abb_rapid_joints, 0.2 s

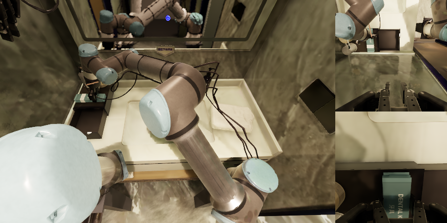R joints 135 -39 53 -114 -80 -44, 483 389 108, 0 26 -97, -100 0 0, 48. L joints -69 -71 -77 -114 110 -67, 319 418 551, 0 37 -93, -100 0 0, 24. Camera -113 4 751, 60 -5 -80, -5 -100 2
T_ROB_R: MoveAbsJ [134.7,-39.4,53.5,-114.5,-79.5,-44.3], vmax, fine, tool0;
T_ROB_R: g_MoveTo 48.1;
T_ROB_L: MoveAbsJ [-68.9,-71.0,-76.6,-114.4,110.2,-67.5], vmax, fine, tool0;
T_ROB_L: g_MoveTo 24.2;

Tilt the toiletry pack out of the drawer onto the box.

T_ROB_R: MoveAbsJ [134.8,-39.2,53.9,-115.0,-79.6,-44.3], vmax, fine, tool0;
T_ROB_R: g_MoveTo 8.2;
